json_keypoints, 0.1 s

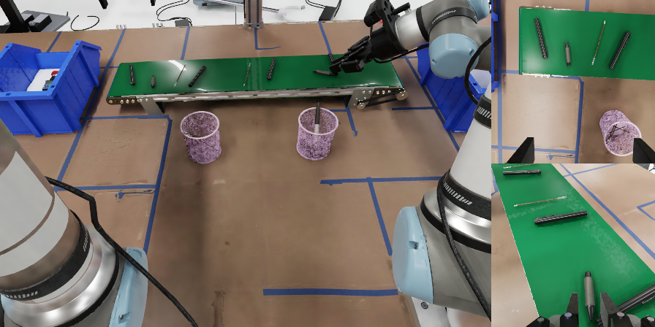R 607 -209 104, 32 68 -66, 90 -43 -1, 23. L 520 250 316, 0 0 -100, 6 -100 0, 89. Camera -123 23 614, 63 1 -78, -1 -100 -3
{"right": {"points": [568.7, -290.8, 183.5, 587.3, -199.7, 104.6, 626.1, -218.0, 104.3]}, "left": {"points": [520.1, 250.2, 436.2, 523.5, 196.1, 316.2, 517.1, 304.5, 316.3]}}

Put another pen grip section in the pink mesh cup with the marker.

{"right": {"points": [569.9, -290.5, 181.8, 588.7, -199.2, 103.2, 627.1, -217.3, 102.9]}}
